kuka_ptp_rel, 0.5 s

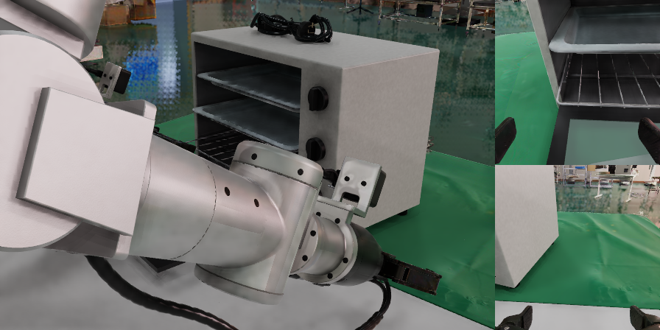R joints -1 16 -93 91 103 -5 0, 375 -235 67, 84 13 -53, 14 -99 -1, 119. L joints -3 -17 90 -93 -101 1 -1, 421 276 104, 89 -3 -45, -6 -100 -5, 119. Camera -227 -555 485, 66 65 -38, 70 -71 0

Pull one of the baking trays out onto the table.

R: PTP_REL {A1 -5.00, A2 15.51, A3 5.42, A4 8.50, A5 4.78, A6 -14.11, A7 2.49}
L: PTP_REL {A1 4.29, A2 0.55, A3 -8.59, A4 -6.06, A5 -0.04, A6 14.20, A7 12.68}
L: GRIP(86.6)
